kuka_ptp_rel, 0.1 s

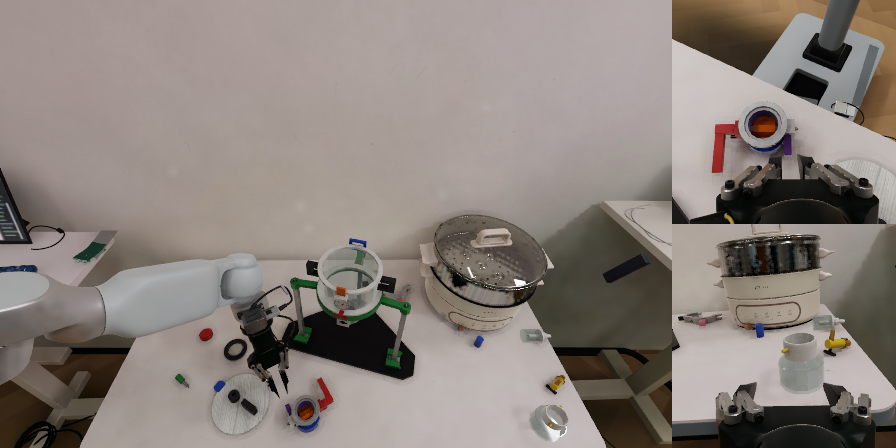R joints -112 55 40 87 46 29 -18, 301 -464 35, 96 6 -29, 4 -99 -10, 77. L joints -15 -57 80 -72 -17 -30 71, 401 127 76, -41 -25 -88, -49 87 -2, 18. Camera 100 -9 833, 76 2 -65, 2 -100 -1

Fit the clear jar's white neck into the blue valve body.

R: PTP_REL {A1 0.41, A2 0.27, A3 -0.11, A4 0.58, A5 -1.58, A6 -0.70, A7 2.23}
R: GRIP(77.3)
L: GRIP(18.0)
